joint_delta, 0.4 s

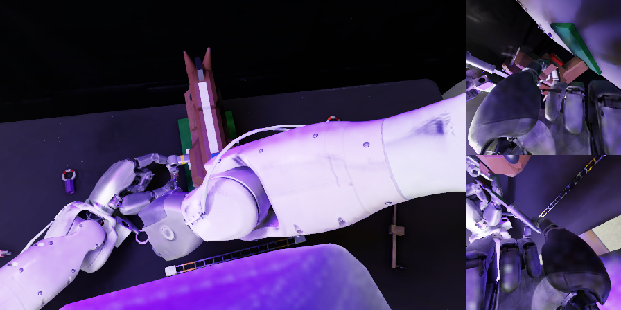R joints 121 -11 -41 104 -119 -5 10, 342 76 152, 34 0 -94, 5 -100 2, 10, tips -44 -82 191, -42 -103 196, -27 -77 97, -7 -80 92, 12 -87 82. L joints 54 -44 2 73 -57 -26 31, 476 91 79, 10 -93 -35, 99 10 1, 12, tips -44 81 186, -43 108 192, -27 81 96, -7 82 90, 12 88 79. Camera 173 13 798, 42 -6 -91, -13 -99 0

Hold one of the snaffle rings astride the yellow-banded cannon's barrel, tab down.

R500500500500500500500491t500500500i500500500 L497502506501508502508488t500500500m500500500
